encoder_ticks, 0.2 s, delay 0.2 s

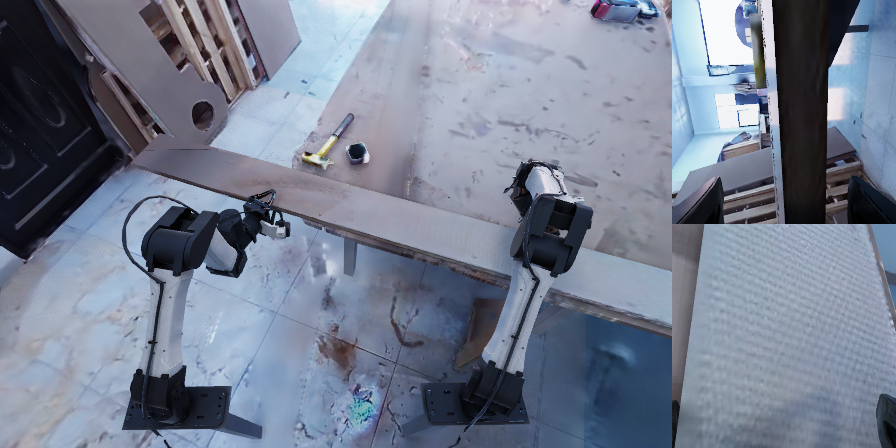R joints -23 148 122 -82 48 88, 350 -595 30, -48 -60 -64, -88 34 33, 98. L joints -11 144 60 77 17 93, 535 157 11, 88 -46 -11, -9 7 -99, 61. Camera -97 -28 837, 55 0 -83, -1 -100 -1
1784,3727,3435,1116,2596,3046,98,1923,3686,2735,2921,2237,3109,61

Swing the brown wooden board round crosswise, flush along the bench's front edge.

1796,3779,3656,1010,2594,3041,98,1957,3614,2632,2888,2192,3104,70
